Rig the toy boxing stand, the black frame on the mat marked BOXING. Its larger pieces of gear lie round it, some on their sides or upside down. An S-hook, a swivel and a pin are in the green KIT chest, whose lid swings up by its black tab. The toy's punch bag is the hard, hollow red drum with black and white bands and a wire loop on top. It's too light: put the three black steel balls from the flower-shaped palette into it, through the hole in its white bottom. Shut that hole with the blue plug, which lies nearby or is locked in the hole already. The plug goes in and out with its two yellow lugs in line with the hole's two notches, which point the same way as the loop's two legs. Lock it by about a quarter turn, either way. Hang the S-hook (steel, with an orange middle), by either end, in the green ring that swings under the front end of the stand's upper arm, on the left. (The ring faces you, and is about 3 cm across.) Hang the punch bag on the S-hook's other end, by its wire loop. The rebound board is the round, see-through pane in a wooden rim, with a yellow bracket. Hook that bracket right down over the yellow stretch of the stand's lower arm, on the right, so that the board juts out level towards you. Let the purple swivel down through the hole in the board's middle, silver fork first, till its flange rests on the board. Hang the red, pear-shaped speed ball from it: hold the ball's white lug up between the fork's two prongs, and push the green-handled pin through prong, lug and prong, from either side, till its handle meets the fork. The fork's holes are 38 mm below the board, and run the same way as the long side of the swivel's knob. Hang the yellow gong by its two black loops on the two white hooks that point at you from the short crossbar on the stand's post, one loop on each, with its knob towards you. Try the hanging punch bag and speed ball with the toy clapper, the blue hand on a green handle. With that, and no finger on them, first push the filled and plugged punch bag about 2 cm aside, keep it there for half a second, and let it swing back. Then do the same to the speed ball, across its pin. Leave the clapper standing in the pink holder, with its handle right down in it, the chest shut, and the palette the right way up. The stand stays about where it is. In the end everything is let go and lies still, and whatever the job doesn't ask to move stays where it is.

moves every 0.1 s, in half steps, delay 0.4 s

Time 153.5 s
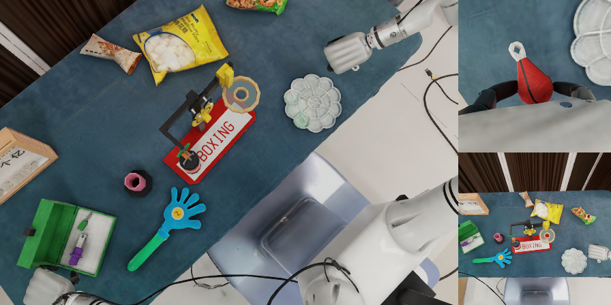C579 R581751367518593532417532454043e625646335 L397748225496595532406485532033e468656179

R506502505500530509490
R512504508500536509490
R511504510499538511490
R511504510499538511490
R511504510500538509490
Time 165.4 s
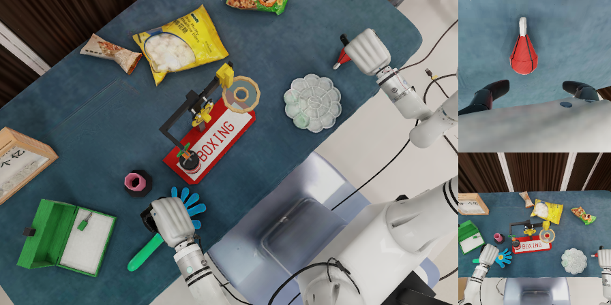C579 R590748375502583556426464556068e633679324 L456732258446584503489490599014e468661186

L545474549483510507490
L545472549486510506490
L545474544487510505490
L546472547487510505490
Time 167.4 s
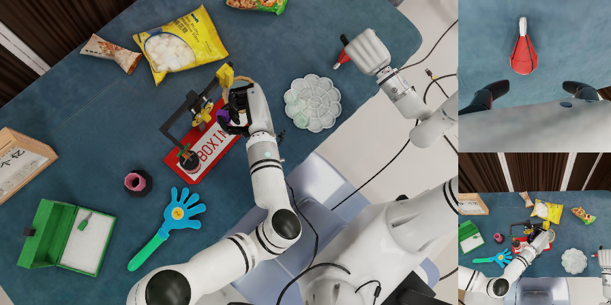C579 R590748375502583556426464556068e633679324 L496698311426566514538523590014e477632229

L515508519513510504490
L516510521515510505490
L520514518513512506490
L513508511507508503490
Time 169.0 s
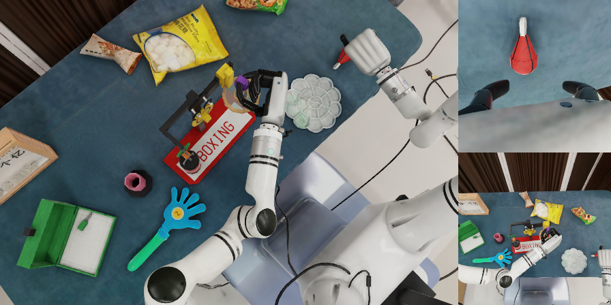C579 R590748375502583556426464556068e633679324 L507697330430544556563500578014e475658225

L507502499505510504490
L504510497501506503490
L501514498
L503514499
L503514499
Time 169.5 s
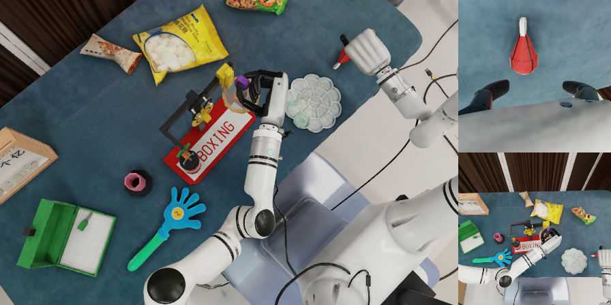C579 R590748375502583556426464556068e633679324 L508697330431542559565499576014e475659225

L502516501
L502514501
L503514499
L500514500
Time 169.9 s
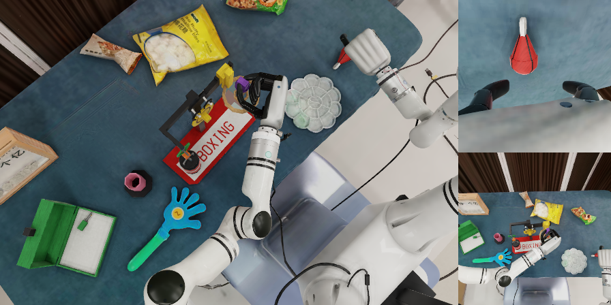C579 R590748375502583556426464556068e633679324 L508699330432542560566500575014e475661224

L500514500
L503514499
L503516499
L500514500
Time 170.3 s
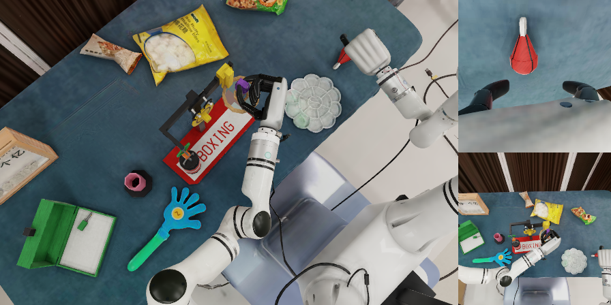C579 R590748375502583556426464556068e633679324 L508702330432542560566500575014e476663224

L500512500
L503514499
L503514499
L500514500
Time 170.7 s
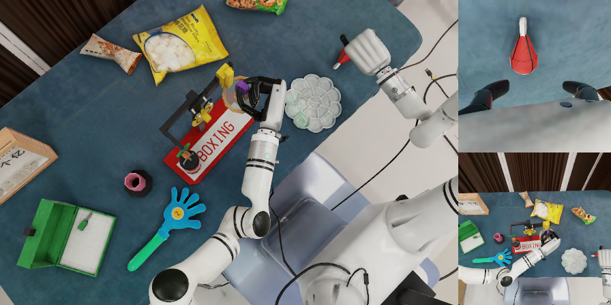C579 R590748375502583556426464556068e633679324 L508705330432542560566500575014e476665224

L500514500
L503510499
L503506499
L500506500
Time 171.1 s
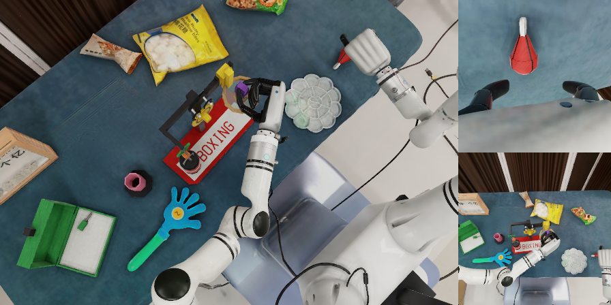C579 R590748375502583556426464556068e633679324 L508707330432542560566500575014e477666223

L500508500
L501508498
L501508498
L500510500
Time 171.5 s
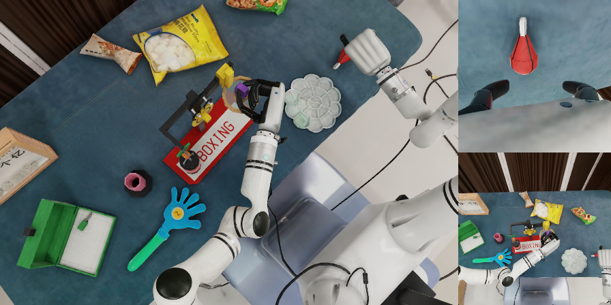C579 R590748375502583556426464556068e633679324 L508709330432542560566500575014e478668223

L501514498
L502516492496500500490
L502522483493500501490
L502520487
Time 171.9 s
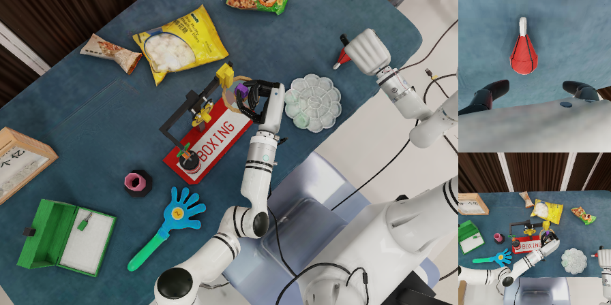C579 R590748375502583556426464556068e633679324 L508709330432541560566499575014e478668223

L503518493
L507514495
L507512495
L507512495
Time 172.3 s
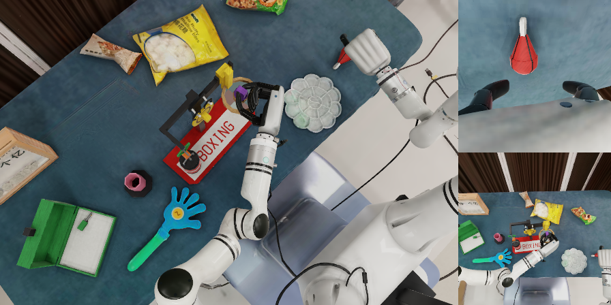C579 R590748375502583556426464556068e633679324 L507711329431541560566501576014e478669223

L507512495
L506512496
L506512496
L507512495
L506512496
L507514499
L506514501
L508512502496502498490
L508512502
L508512502
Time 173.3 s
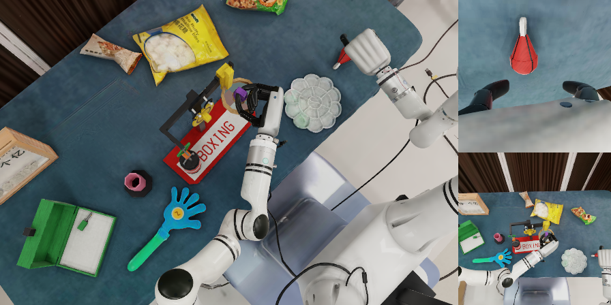C579 R590748375502583556426464556068e633679324 L507712328431541559565501576014e478669223

L507512503499504497490
L507512503
L506512501
L500500500500500500490
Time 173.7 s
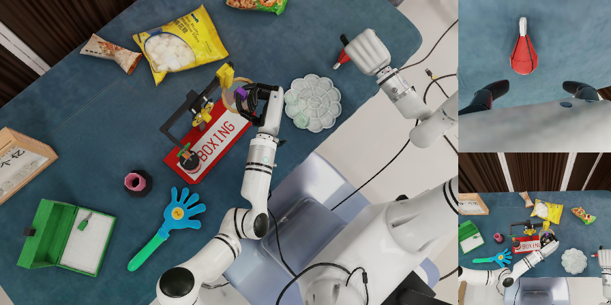C579 R590748375502583556426464556068e633679324 L508713329431542559565501576014e478670223

hold
hold
hold
R501508498 L500502500500500500531
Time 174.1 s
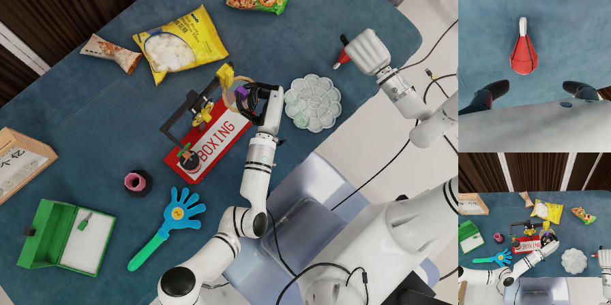C579 R590748375502583556426464556068e633679324 L508713330432542560566500575014e479670223

R500516496 L500502500500500500531
R500532491496498498500 L500500500500500500519
R500546491 L499498502500500500506
R502546496497498496500 L504494497
R500542500 L509492491
R502532510 L518484480
